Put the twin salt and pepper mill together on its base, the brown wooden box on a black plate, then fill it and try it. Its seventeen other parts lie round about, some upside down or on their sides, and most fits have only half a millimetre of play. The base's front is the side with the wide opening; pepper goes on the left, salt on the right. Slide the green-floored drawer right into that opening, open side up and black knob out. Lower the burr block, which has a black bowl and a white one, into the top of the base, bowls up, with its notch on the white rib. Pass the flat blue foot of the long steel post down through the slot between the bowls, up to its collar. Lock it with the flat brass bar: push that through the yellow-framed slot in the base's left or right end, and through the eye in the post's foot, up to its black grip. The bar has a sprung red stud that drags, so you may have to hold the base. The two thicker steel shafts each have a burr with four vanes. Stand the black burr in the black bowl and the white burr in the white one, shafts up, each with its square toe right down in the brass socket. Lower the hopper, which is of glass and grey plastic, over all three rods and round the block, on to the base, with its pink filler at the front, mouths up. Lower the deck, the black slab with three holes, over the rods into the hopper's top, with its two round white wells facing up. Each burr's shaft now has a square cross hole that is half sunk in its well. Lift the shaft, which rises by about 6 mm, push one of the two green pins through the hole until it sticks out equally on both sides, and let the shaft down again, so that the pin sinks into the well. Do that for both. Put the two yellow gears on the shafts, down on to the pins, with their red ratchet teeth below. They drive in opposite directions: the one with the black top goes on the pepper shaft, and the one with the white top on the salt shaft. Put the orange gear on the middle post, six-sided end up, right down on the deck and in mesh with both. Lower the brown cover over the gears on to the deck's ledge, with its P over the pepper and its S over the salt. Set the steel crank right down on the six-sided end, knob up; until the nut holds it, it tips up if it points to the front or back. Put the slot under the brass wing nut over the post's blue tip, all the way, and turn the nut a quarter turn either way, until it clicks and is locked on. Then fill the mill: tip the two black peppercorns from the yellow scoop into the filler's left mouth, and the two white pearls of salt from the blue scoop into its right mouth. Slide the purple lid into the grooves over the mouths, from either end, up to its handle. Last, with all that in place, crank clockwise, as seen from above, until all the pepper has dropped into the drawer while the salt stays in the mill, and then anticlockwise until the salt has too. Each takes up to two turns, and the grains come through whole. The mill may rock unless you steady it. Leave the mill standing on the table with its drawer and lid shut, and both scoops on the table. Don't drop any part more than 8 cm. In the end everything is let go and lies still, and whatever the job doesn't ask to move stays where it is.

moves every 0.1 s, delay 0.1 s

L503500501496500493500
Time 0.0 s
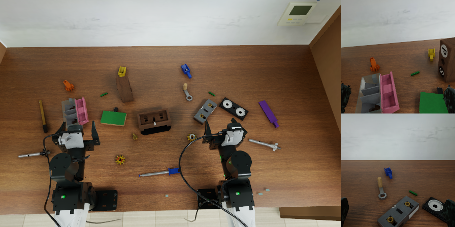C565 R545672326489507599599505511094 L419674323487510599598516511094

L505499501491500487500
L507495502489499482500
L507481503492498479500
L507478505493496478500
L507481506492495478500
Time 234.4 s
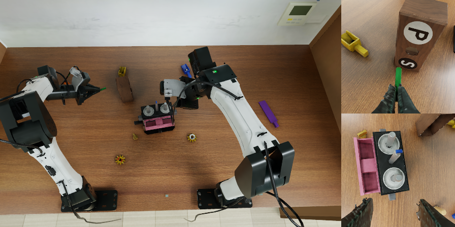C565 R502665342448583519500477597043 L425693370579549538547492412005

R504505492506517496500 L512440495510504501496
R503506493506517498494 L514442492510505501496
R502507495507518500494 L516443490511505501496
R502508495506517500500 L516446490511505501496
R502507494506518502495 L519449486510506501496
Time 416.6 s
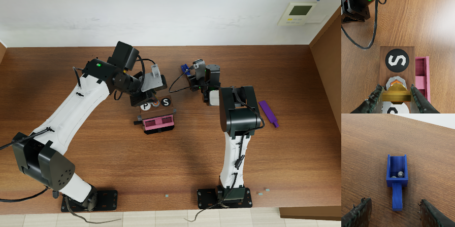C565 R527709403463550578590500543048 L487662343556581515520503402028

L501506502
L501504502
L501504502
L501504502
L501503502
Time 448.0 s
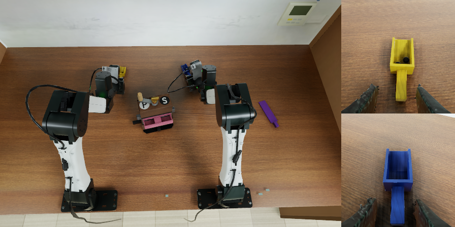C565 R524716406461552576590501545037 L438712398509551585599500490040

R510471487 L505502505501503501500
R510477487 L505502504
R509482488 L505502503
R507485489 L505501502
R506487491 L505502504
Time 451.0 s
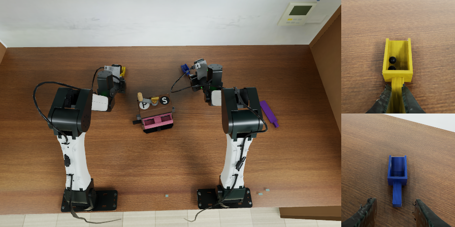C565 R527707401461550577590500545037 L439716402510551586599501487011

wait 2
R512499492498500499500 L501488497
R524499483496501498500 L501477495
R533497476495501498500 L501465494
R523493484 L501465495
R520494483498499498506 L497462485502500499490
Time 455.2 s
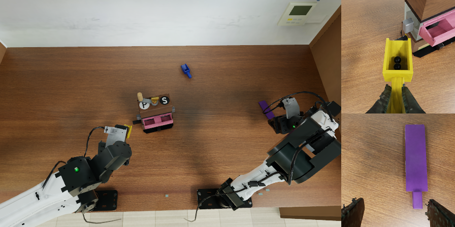C565 R612701339483585550595501530063 L458682310512568573598505479011

R525506488495499498500 L511490494503490495490
R522507490496499498500 L515489502502490494490
R517509495497498498500 L518490510500491495490
R513511497497498499500 L522492513499493496490
R508514501497498500500 L524493514498495496490
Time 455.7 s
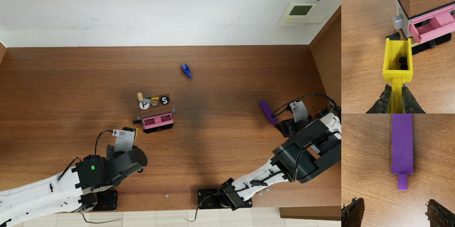C565 R619702335486587548595499530063 L465682308508569571599505484011

R505515504 L521494512497496496490
R502515505 L516494510498496496490
R502512506 L510492508499496496490
R502512505 L507492507500496496490
R501512504 L507492507500496496490
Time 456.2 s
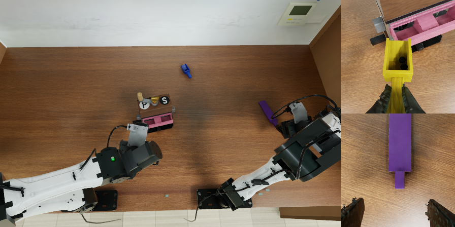C565 R620704335486587547595499530063 L473684311507573568599505484011

R501513504 L507492508500496496490
R500513504 L507492508500496496490
R500513504 L507492508500496497490
R499513504 L507492508500496497490
R499513503 L506492508500496497490
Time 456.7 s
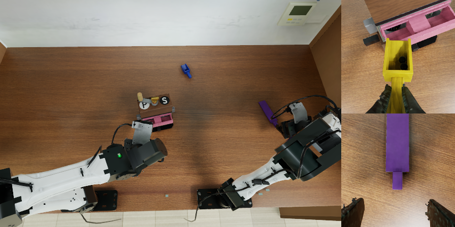C565 R621705336486587547595499530063 L477684312507575566599505484011

R499512503 L502492507501496496490
R498512502497499502500 L500492506501496496490
R498512502497499502500 L498491506502496496490
R498512503 L498491505502496497490
R499509503 L498491505502496497490
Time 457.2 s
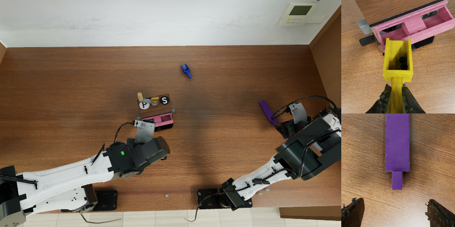C565 R621706335485588546595500530063 L479684313507576565599504484012

R500503503 L498491505502496497490
R502499503 L498492505502496498490
R503497503 L497494503502497499490
R502498502 L497496502
L497498501
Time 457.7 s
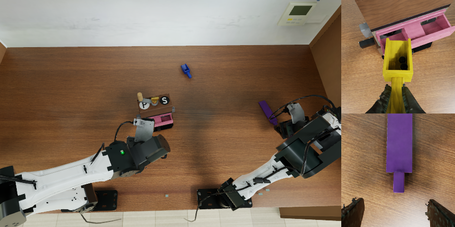C565 R620708336485588545595501531063 L479683314507575566599501487012

L498498501
L498498501
hold
hold
hold
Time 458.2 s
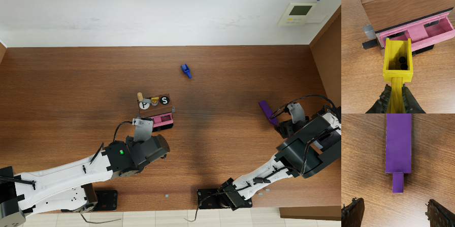C565 R621708336485588545595500531063 L478682314506574567599502489012

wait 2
L500500501495501500490
L500500503491500501490
L503501504488501501490
L506505502485503501490
L506508500484504501490
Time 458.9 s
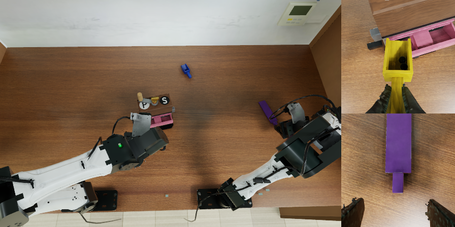C565 R621708336485588545595501531063 L477680317504578562600502492012

L507508498483504501490
L508508497483505501490
L509507497483505500490
L509506497484504500490
L509505497484504500490
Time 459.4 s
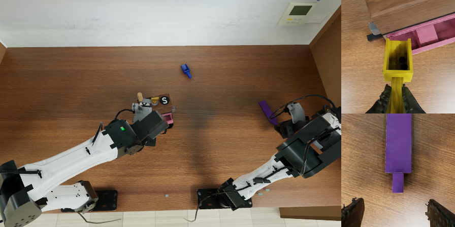C565 R621708336485588545595501531063 L476680318502588547600502492012

L508505497485504500490
L507505498485504500490
L507504498486504500490
L508504498486504499490
L508504497486504499490
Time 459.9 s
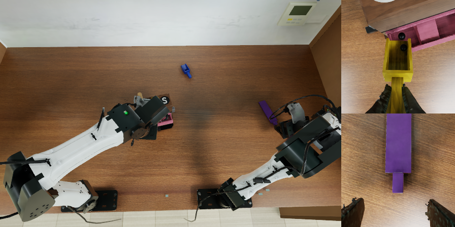C565 R621708336485588545595501531063 L477679319500595532600503492012

L507504497486504499490
L507505497489504499490
L507506496493504499490
L507507495495503499490
L505507495495503499490
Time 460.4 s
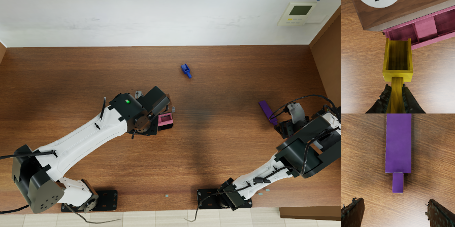C565 R621708336485588545595501531063 L477678320501597523600501491012

L505507495495502500490
L505507496496502500490
L504506497497502500490
L503503497
L502502498
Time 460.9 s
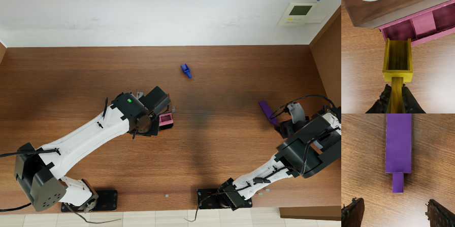C565 R621708336485588545595501531063 L478679319501598520599501489012

L501502499
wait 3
L491496495502500500490
L483490490504500500490
L470492487511500499490
L461494488518500498490
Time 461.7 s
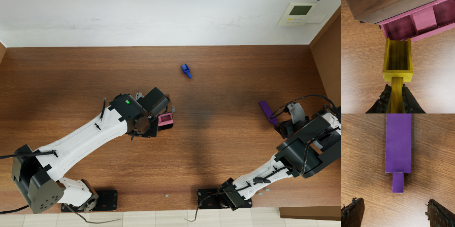C565 R621708336485588545595501531063 L477678317503598520599500488012

L454499492523499499490
L451501495524498501490
L452503508519498503490
L454503521514498504490
L459504527510500505490
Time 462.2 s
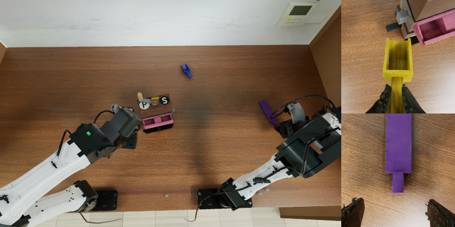C565 R621708336485588545595501531063 L461677316508588546599496490012

L465507527508503505490
L471508528507504504490
L474510528506505503490
L478513529505506503490
L481516531504506502490
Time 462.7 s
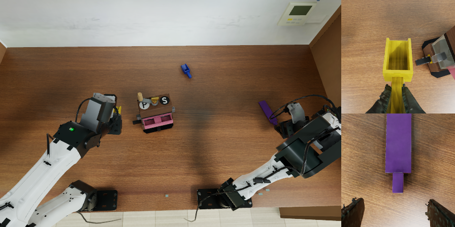C565 R621708336485588545595501531063 L447677331505580559600499493012

L484518531504506502490
L486519530504505502490
L489520530504505501490
L490521531503504501490
L491523531503504500490
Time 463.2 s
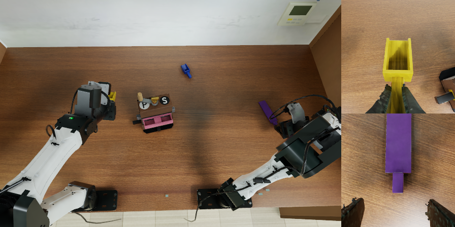C565 R621708336485588545595501531063 L440681348505573568600501491012

L491523531504504500490
L492522531504503500490
L493524530504503500490
L494524531504502499490
L494521533505502499490
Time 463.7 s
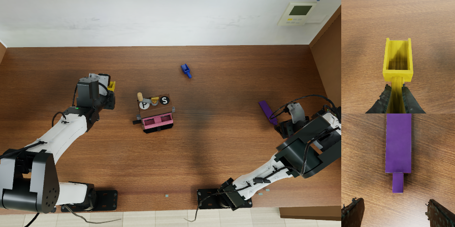C565 R621708336485588545595501531063 L436688364507567574599502489012

L496520534505502499490
L498515538506502499490
L500512540507502499490
L503512540508502498490
L505513540508501498490
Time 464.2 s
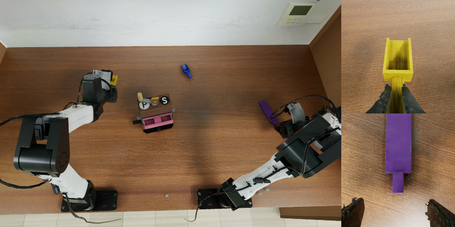C565 R621708336485588545595501531063 L435699379508561579599502488012

L506513535506501498490
L507513535506501498490
L509512536506501498490
L508509528505500499490
L509508524504500499490
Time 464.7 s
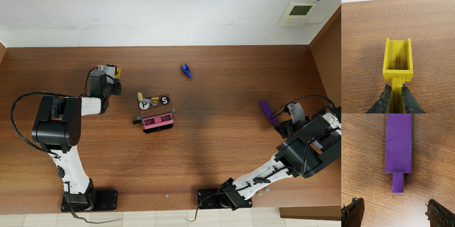C565 R621708336485588545595501531063 L436707394509555583599502488012

L511505522505500498490
L511503520505500498490
L509506512503500499490
L506507508
L505507506
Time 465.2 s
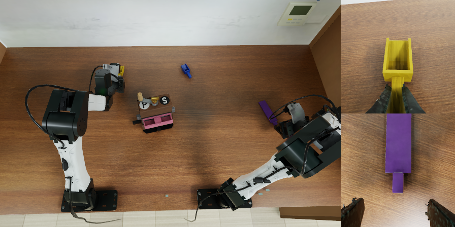C565 R621708336485588545595501531063 L439711400510552585599503486012

L504506506
L504504505
L504502505
L504503505
L504504504
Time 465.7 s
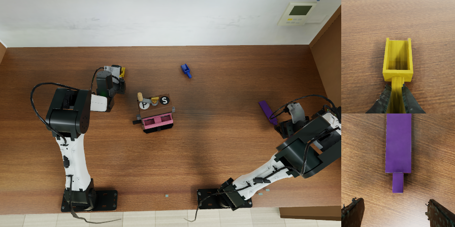C565 R621708336485588545595501531063 L439715401511552585599503486012

L504503504
L504501503
L504501502
L504501502
L503501502
L504501502
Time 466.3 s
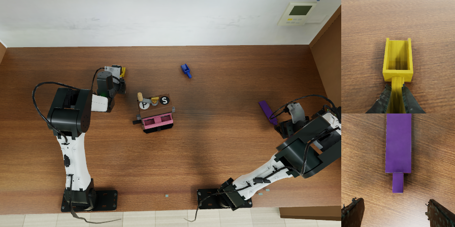C565 R621708336485588545595501531063 L439716401510551586599503486012

L503501501
hold
hold
L500500500
L500499500500500501490
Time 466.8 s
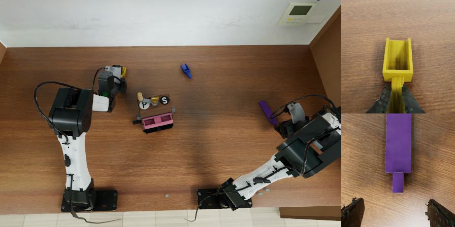C565 R621708336485588545595501531063 L440716402510550586599502487012

L500499500500501501528
L500499500500501501528
L500499500500501501520
hold
hold
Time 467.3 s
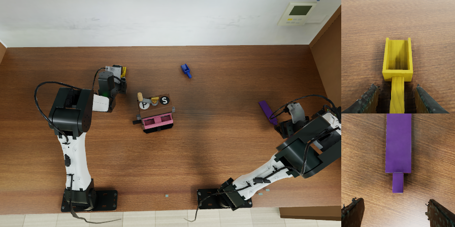C565 R621708336485588545595501531063 L440716402510550586599502487038

hold
hold
hold
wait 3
L500498501
L500498501
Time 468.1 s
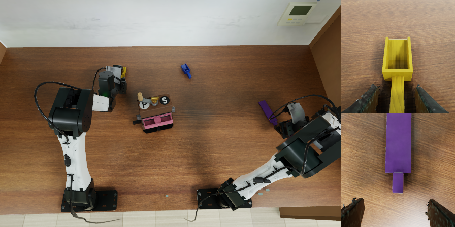C565 R621708336485588545595501531063 L440716402510551586599503487038

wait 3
L499492495
L498487490
L494472476501501499500
L490458463501503499500
L489459458502510498507
L487465459503516498507
L489484467501515499500
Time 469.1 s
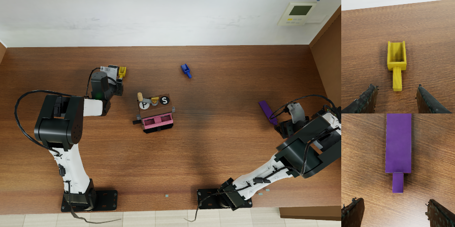C565 R621708336485588545595501531063 L438704392515549586598502482043

L498493464500519499507
L504493459501522498507
L506492454501525497510
L509489454503527497507
L515491454503528497510
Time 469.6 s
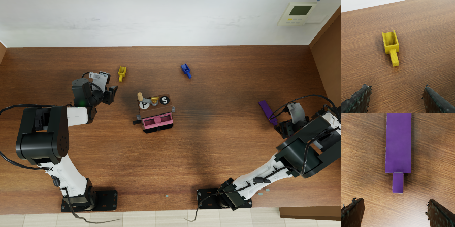C565 R621708336485588545595501531063 L434700379534548581592501461055

L519494453503529497507
L520495453504529497510
L520495453505529497507
L521496453505529496509
L521495453506528496506
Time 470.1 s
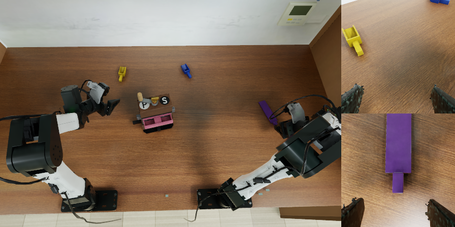C565 R621708336485588545595501531063 L440699364559547566575498434071

L524496454507528496510
L527497455508528496507
L528499458508527495509
L529500462509526495506
L528502468509523495507
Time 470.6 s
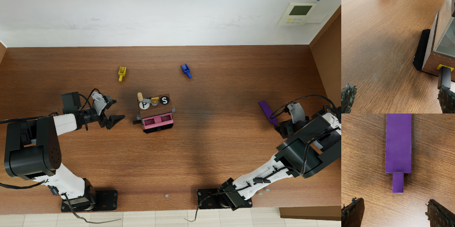C565 R621708336485588545595501531063 L448700349579544543550495414085

L529505473508520496505
L521504481506514496500
L518504484504511496500
L516506484501510496500
L516507484500509496500
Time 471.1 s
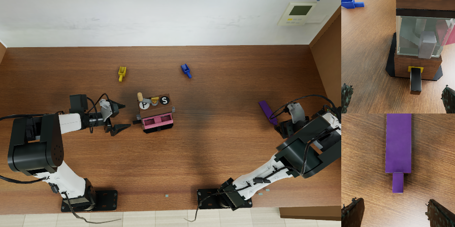C565 R621708336485588545595501531063 L456702343587540530532502405090

L514505489500506496500
L513503493500504496500
L512504493498503496500
L512506490495502496500
L512507490494502496500
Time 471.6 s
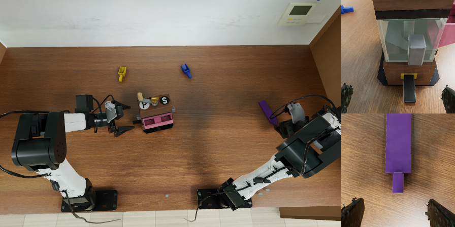C565 R621708336485588545595501531063 L460703342588539526526507404090

L512507489494501496500
L509508488493501497500
L506508487492500497500
L503508487493500497500
L503508487493500497500
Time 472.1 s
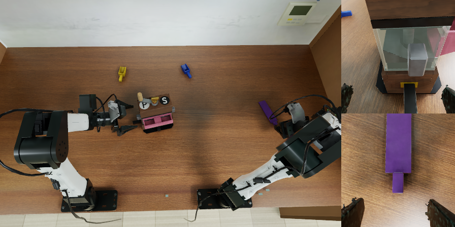C565 R621708336485588545595501531063 L463703343589537525525507403090

L503508487493501498500
L503507488494501498500
L502505490495501498500
L502502493497501498500
L501500496
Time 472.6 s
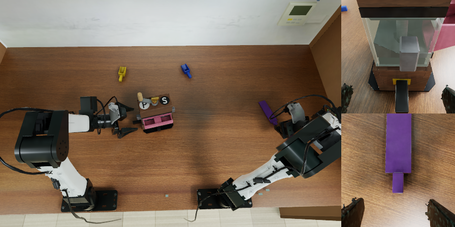C565 R621708336485588545595501531063 L463705341590538524525503403090

L501500497
hold
hold
hold
hold
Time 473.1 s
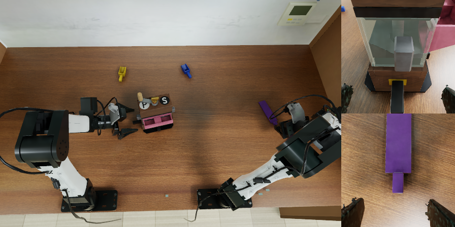C565 R621708336485588545595501531063 L464705340590537523524501403090

R500504502 L507503502
R499508504 L514505504
R499513505 L517507505
R497517505 L515509505497498501500
R495515503 L509508505496497501500
R493515501 L507507505497497502500
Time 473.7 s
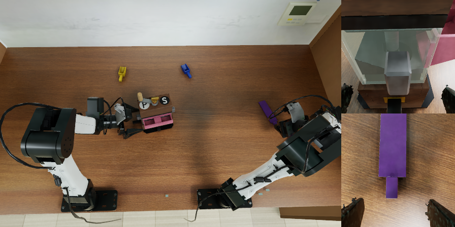C565 R622710338486588546595499531063 L470706340591535521521503402090

R493515500 L506506506498497502500
R492516499 L507505507499497502500
R491516498498501502500 L505505506499497502500
R491516498 L501504505500497502500
R491517498498501503500 L499503505500497502500
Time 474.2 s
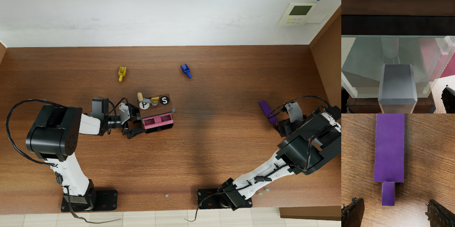C565 R622712340487587547595497531063 L473708341591535520522500402090

R491518498498500503500 L498502505501498502500
R491517498498500503500 L498502506502498502500
R491513497498500503500 L498501506502498502500
R492510497498500502500 L499501505502498502500
R492509497 L499500504
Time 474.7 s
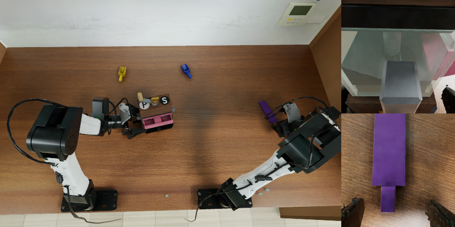C565 R622715340487587547595498531063 L473709341591536521523500403090

R492509497498500502500 L499500503
R492509496498501502500
R494507497
R497505498
R499502499
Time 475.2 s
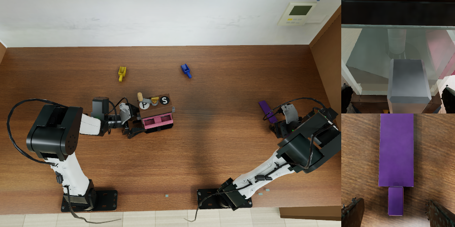C565 R620716340485588546595500531063 L473709342590537522524500403090

R500502499
R500502499
hold
hold
hold
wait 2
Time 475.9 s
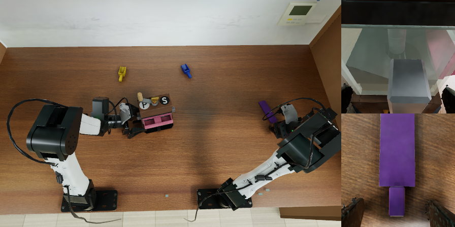C565 R620717339486588546595500530063 L473709342590537522524501403091

R500500500500499500460 L500499500500500500460
R500500500500499500460 L500499500500500500460
R500499500500499500460 L500499500500500500460
R501499500500500500476 L500499500500500500460
R500498500500500500487 L500499500500500499460
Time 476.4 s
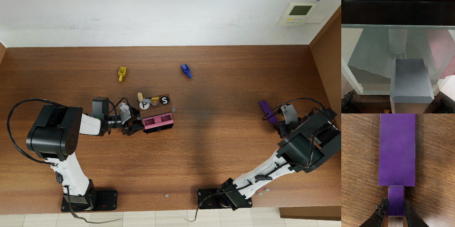C565 R620717339485588545595500530013 L473709342590537523524501403064

R501498500500500500488 L501499500500500499460
R501498500500500500488
hold
R501498501
R501498501
R502498501
R502498501
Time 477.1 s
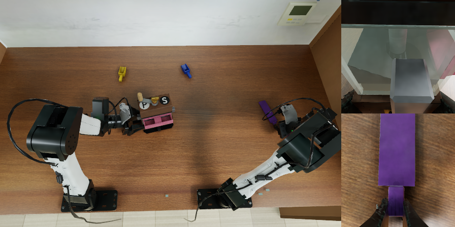C565 R620717339485588545595500530013 L473709342590537523524501403064

R502498501
R502498501
R502498501
R502498501
R502499501
R502499501
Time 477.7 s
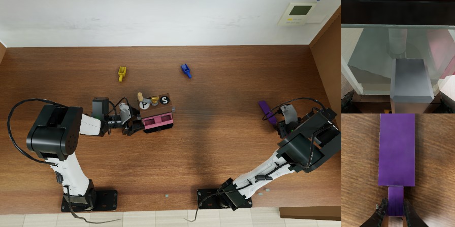C565 R619717339485588545595501530013 L473709342590537523525501403064

hold
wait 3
R498483500500499500490
R496466500500497500490
R485464504502490499490
R477466509505483495490
